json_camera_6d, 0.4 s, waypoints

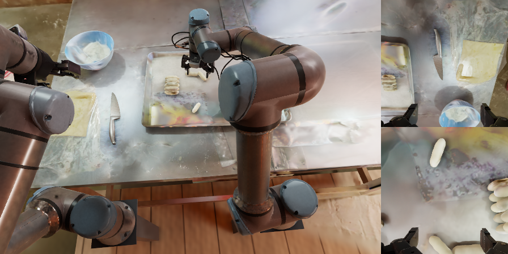R 35 -248 1088, 2 47 88, -97 -19 12, 87. L -383 -151 677, -5 2 100, -100 5 -5, 87. Camera 927, -1 -47 -88
{"right": {"position": [0.035, -0.248, 1.088], "rotation": [-0.226, 0.863, -0.452, -0.974, -0.193, 0.119], "gripper": 0.087}, "left": {"position": [-0.383, -0.151, 0.677], "rotation": [0.055, 0.998, -0.014, -0.997, 0.054, -0.046], "gripper": 0.087}}

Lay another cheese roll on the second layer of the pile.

{"right": {"position": [0.197, -0.202, 1.086], "rotation": [-0.664, 0.667, -0.338, -0.748, -0.579, 0.325], "gripper": 0.087}, "left": {"position": [-0.383, -0.151, 0.677], "rotation": [0.055, 0.998, -0.014, -0.997, 0.054, -0.046], "gripper": 0.087}}
